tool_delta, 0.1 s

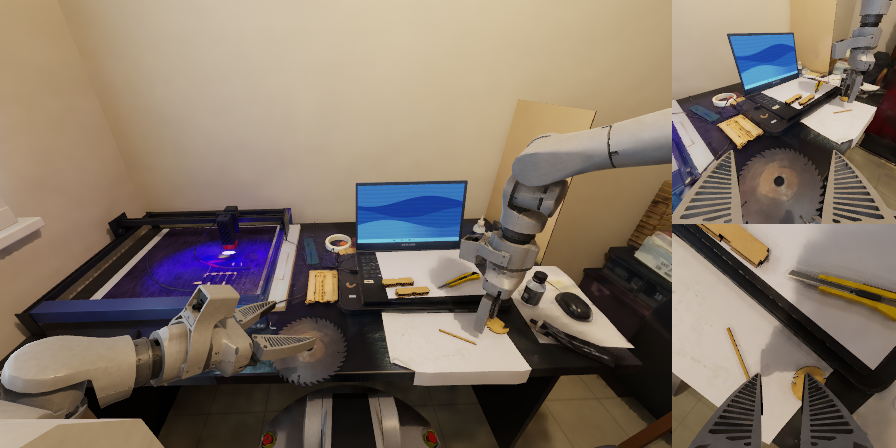R 354 534 459, 0 100 0, 75 0 66, 54. L -100 440 377, 62 47 63, 71 0 -70, 119. Base. Camera 571, -1 49 87, 100 2 0

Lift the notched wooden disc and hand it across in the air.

R496512500500500507502 L500500500500500500499 B500500500
